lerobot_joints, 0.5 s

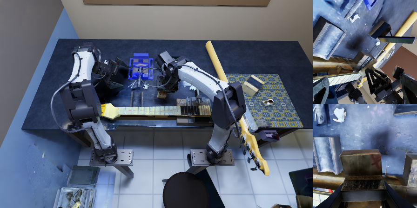R joints 36 103 88 -59 -5 38, 311 -2 145, 16 23 -96, 0 -97 -23, 44. L joints 11 102 89 -74 49 -36, 355 192 203, 18 -73 -66, 64 -42 64, 97. Camera -178 38 873, 49 -1 -87, 0 -100 1
{"right_j1.pos": 36.2, "right_j2.pos": 103.1, "right_j3.pos": 88.0, "right_j4.pos": -59.2, "right_j5.pos": -5.2, "right_j6.pos": 38.4, "right_grip.pos": 45, "left_j1.pos": 11.2, "left_j2.pos": 102.3, "left_j3.pos": 88.9, "left_j4.pos": -73.8, "left_j5.pos": 48.6, "left_j6.pos": -35.6, "left_grip.pos": 99}

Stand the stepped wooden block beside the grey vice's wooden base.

{"right_j1.pos": 34.6, "right_j2.pos": 110.3, "right_j3.pos": 87.9, "right_j4.pos": -68.1, "right_j5.pos": -0.2, "right_j6.pos": 35.6, "right_grip.pos": 26, "left_j1.pos": 16.5, "left_j2.pos": 98.5, "left_j3.pos": 81.4, "left_j4.pos": -54.0, "left_j5.pos": 37.5, "left_j6.pos": -22.0, "left_grip.pos": 100}
